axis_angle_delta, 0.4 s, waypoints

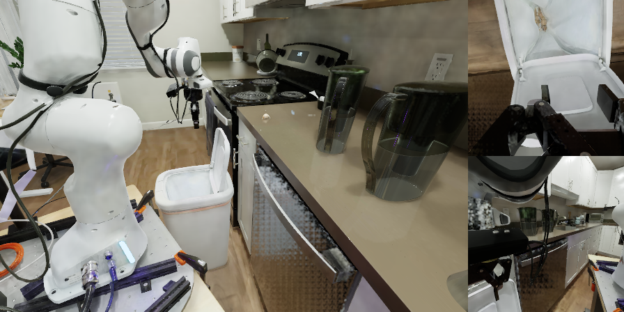R 455 363 -18, 2 2 -100, 52 85 2, 54. Camera -15 -499 349, 55 69 -48, 78 -62 0

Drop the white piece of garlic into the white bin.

position: 15.2 -6.9 4.7; rotation: -0.07 0.06 1.00 14.9; gripper: 5.4
